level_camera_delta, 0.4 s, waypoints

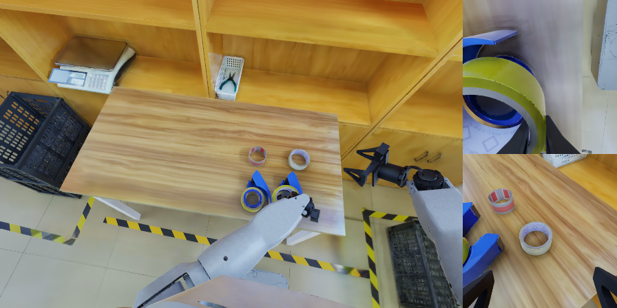R 435 734 347, -64 50 58, 68 0 74, 90. L 202 865 209, 2 98 17, -30 17 -94, 15. Base. Head 11 63. Camera 947, 0 89 46, 100 0 0

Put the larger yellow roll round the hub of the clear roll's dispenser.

R500500500500500500501 L501507506497500499485 B500500500 E500501
